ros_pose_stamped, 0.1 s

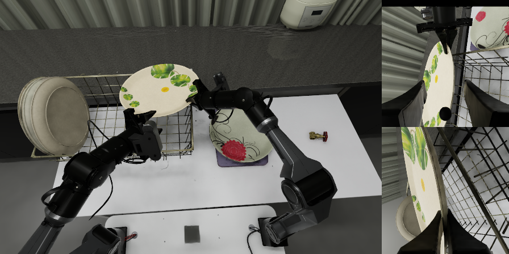R 414 -15 292, 44 69 -58, -46 -38 -80, 3. L 286 94 370, 74 -51 -44, -58 -15 -80, 52. Camera 4 5 865, 47 -3 -88, -6 -100 0
right_pose: {position: {x: 0.4139, y: -0.0147, z: 0.2916}, orientation: {x: -0.827, y: 0.326, z: -0.090, w: 0.450}}
right_gripper: {position: 0.0026}
left_pose: {position: {x: 0.2855, y: 0.0938, z: 0.3704}, orientation: {x: -0.559, y: 0.639, z: -0.513, w: 0.129}}
left_gripper: {position: 0.0522}

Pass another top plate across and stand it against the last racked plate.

right_pose: {position: {x: 0.4102, y: -0.0102, z: 0.3237}, orientation: {x: -0.807, y: 0.317, z: -0.100, w: 0.488}}
right_gripper: {position: 0.0000}
left_pose: {position: {x: 0.2985, y: 0.0941, z: 0.3703}, orientation: {x: -0.544, y: 0.637, z: -0.520, w: 0.164}}
left_gripper: {position: 0.0525}
